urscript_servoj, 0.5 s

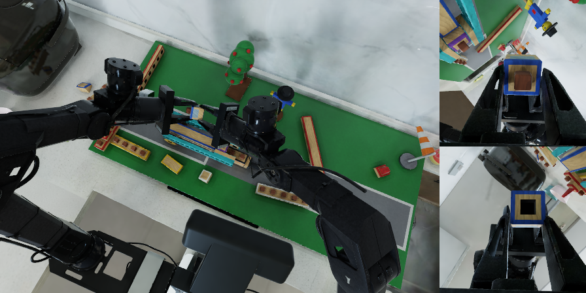R joints 48 123 -100 -8 19 112, 390 141 210, 25 89 -38, -76 -6 -65, 31. L joints -8 88 -55 -10 -37 -100, 392 176 204, 49 -71 -51, 76 6 65, 31. Camera 179 19 740, 27 10 -96, 35 -94 0
servoj([0.8400, 2.1448, -1.7424, -0.1411, 0.3269, 1.9469]) # right
rq_move(178) # right
servoj([-0.1475, 1.5446, -0.9526, -0.1701, -0.6407, -1.7402]) # left
rq_move(177) # left

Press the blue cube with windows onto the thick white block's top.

servoj([0.8406, 2.1433, -1.7393, -0.1413, 0.3275, 1.9460]) # right
rq_move(130) # right
servoj([-0.1476, 1.5435, -0.9545, -0.1769, -0.6407, -1.7386]) # left
rq_move(255) # left
